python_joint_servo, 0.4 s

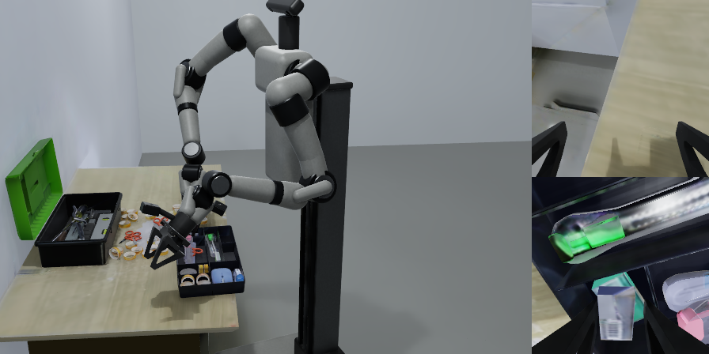R joints -52 32 -103 -96 -35 16 -46, 318 -73 35, 0 0 -100, 51 86 0, 36. L joints 21 20 5 -132 3 59 -2, 512 271 151, 74 10 -66, -2 -98 -18, 89. Torso joints 702. Base. Camera 750 1572 836, -36 -87 -34, -92 38 0
right.servo_j([-0.903, 0.564, -1.802, -1.671, -0.612, 0.283, -0.808])
right.gripper.move(0.036)
left.servo_j([0.372, 0.351, 0.087, -2.308, 0.056, 1.021, -0.027])
left.gripper.move(0.089)
torso.move(0.702)
base.move(0.000, 0.000, 0.000)

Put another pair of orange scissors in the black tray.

right.servo_j([-0.965, 0.630, -1.783, -1.831, -0.539, 0.430, -0.834])
right.gripper.move(0.039)
base.move(0.000, 0.000, -0.001)
